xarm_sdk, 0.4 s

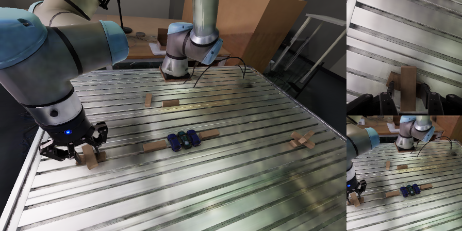R 451 -401 35, 0 0 -100, -31 95 0, 45. Camera 688 -270 415, -64 29 -72, 29 95 12
arm.set_servo_cartesian([450.8, -400.6, 35.3, 179.9, -0.1, -161.9])
arm.set_gripper_position(434)

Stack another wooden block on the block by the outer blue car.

arm.set_servo_cartesian([449.9, -400.3, 33.3, 179.9, -0.1, -161.9])
arm.set_gripper_position(393)
